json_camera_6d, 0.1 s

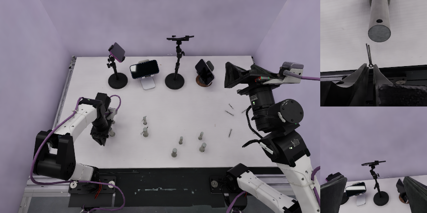R 246 -119 617, -10 -96 26, 93 0 36, 86. L -260 163 954, -2 54 84, 98 17 -8, 6. Camera 960, 0 -52 -85
{"right": {"position": [0.246, -0.119, 0.617], "rotation": [0.341, -0.283, -0.897, 0.934, -0.004, 0.356], "gripper": 0.086}, "left": {"position": [-0.260, 0.163, 0.954], "rotation": [0.187, -0.826, 0.531, 0.982, 0.169, -0.083], "gripper": 0.006}}

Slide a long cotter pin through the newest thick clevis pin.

{"right": {"position": [0.246, -0.119, 0.617], "rotation": [0.342, -0.282, -0.896, 0.934, -0.006, 0.358], "gripper": 0.087}, "left": {"position": [-0.256, 0.155, 0.949], "rotation": [0.193, -0.842, 0.504, 0.981, 0.164, -0.102], "gripper": 0.000}}
